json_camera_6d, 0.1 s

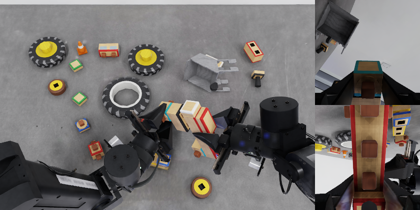R 96 53 625, -75 -12 65, -50 74 -44, 31. L 21 16 642, 49 -74 46, -44 -67 -61, 31. Camera 716, 1 -51 -86
{"right": {"position": [0.096, 0.053, 0.625], "rotation": [0.431, 0.659, 0.617, -0.501, 0.743, -0.444], "gripper": 0.031}, "left": {"position": [0.021, 0.016, 0.642], "rotation": [-0.755, -0.095, 0.648, -0.436, -0.666, -0.605], "gripper": 0.031}}

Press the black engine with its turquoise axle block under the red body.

{"right": {"position": [0.096, 0.053, 0.625], "rotation": [0.430, 0.660, 0.616, -0.502, 0.742, -0.444], "gripper": 0.000}, "left": {"position": [0.024, 0.016, 0.639], "rotation": [-0.754, -0.095, 0.650, -0.439, -0.664, -0.605], "gripper": 0.000}}
